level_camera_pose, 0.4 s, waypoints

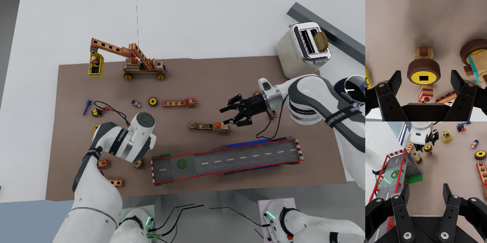R 179 681 182, -88 41 -26, -12 34 93, 58. L -273 881 61, -43 87 -24, 48 -1 -88, 78. Camera 934, 1 97 23, 100 -1 0
R545670295412541474488534593058 L432720265457587476548499412078

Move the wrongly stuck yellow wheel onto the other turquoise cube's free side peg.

R545670296412541474488534593058 L432720265457587476549500413078
